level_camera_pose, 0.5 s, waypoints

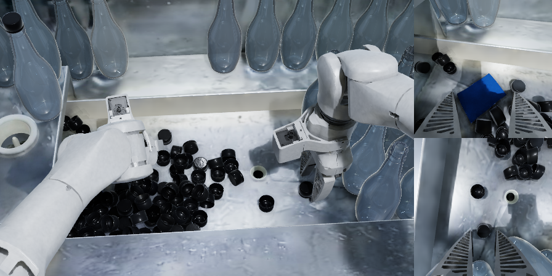R 201 953 585, -1 100 6, -26 -6 96, 50. L -158 959 666, -12 82 56, 98 -1 22, 119. Camera 981, 0 81 59, 100 0 0
R550738396499600506474494596050 L461740416488582556598499522119

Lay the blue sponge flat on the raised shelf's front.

R549741396499600506473494596050 L459740418487582556597500523115
